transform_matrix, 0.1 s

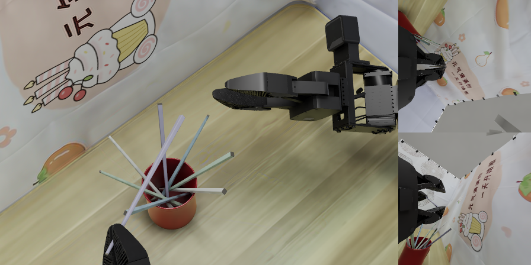R 409 -118 289, 64 70 32, 42 2 -91, 44. L 374 126 296, 83 -50 26, -47 -36 80, 4. Camera 166 218 949, 30 -35 -89, -76 -65 0
right matrix: 0.638 0.425 0.642 0.409 -0.716 0.020 0.698 -0.118 0.284 -0.905 0.317 0.289; gripper: 0.044
left matrix: 0.304 -0.473 0.827 0.374 0.790 -0.359 -0.496 0.126 0.532 0.804 0.264 0.296; gripper: 0.004

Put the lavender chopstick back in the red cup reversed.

right matrix: 0.639 0.419 0.645 0.412 -0.727 0.054 0.684 -0.116 0.252 -0.906 0.340 0.292
left matrix: 0.316 -0.455 0.833 0.380 0.858 -0.239 -0.456 0.111 0.406 0.858 0.315 0.295; gripper: 0.000
